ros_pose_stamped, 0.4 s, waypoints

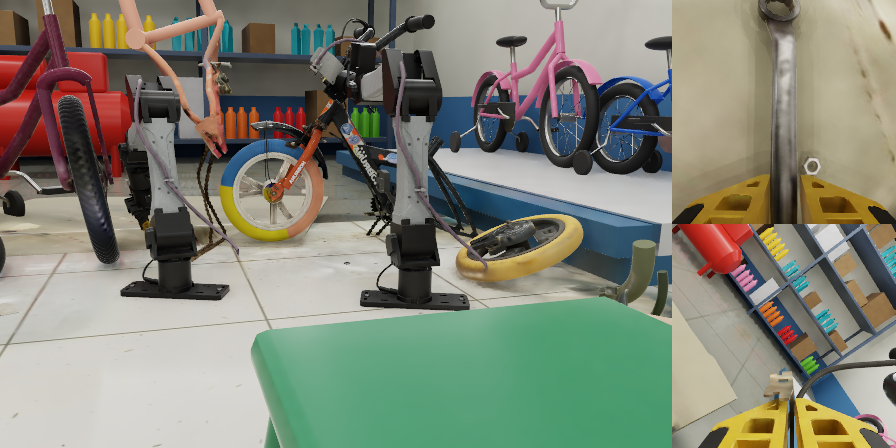R 481 -14 430, 83 53 17, 19 -55 82, 2. L 411 449 41, 49 6 -87, 50 -83 23, 13. Camera -1040 -187 361, 97 10 -20, 10 -99 1
right_pose: {position: {x: 0.4814, y: -0.0145, z: 0.4302}, orientation: {x: 0.463, y: 0.451, z: 0.748, w: 0.152}}
right_gripper: {position: 0.0021}
left_pose: {position: {x: 0.4112, y: 0.4488, z: 0.0413}, orientation: {x: 0.923, y: 0.285, z: 0.254, w: 0.045}}
left_gripper: {position: 0.0132}

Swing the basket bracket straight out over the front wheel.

right_pose: {position: {x: 0.4838, y: -0.0200, z: 0.4243}, orientation: {x: 0.463, y: 0.456, z: 0.742, w: 0.165}}
right_gripper: {position: 0.0000}
left_pose: {position: {x: 0.4357, y: 0.4700, z: 0.0366}, orientation: {x: 0.921, y: 0.281, z: 0.266, w: 0.049}}
left_gripper: {position: 0.0000}
